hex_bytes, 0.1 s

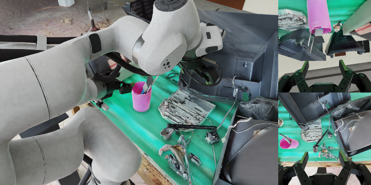R 196 441 561, 38 85 35, 69 -2 -72, 85. L -56 612 764, 61 34 72, -74 -7 67, 85. Camera 865, 0 67 74, 100 0 0

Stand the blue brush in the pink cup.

800800800800800800006800800800800800800000
